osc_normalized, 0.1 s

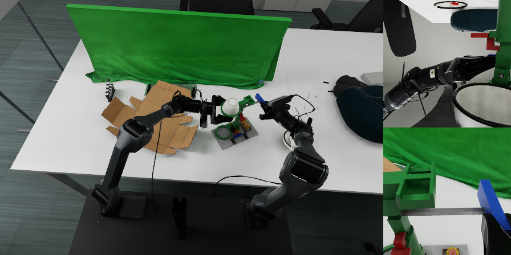R 435 -325 201, 83 42 -37, 46 -89 2, 11. L 381 -166 199, -2 -99 -11, 100 -2 1, 76. Camera -167 -20 934, 52 2 -85, 7 -100 2

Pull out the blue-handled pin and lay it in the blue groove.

[0.011, -0.024, 0.002, 0.000, 0.000, 0.000, 0.83, -0.008, -0.006, -0.001, -0.005, 0.004, -0.001, 0.28]
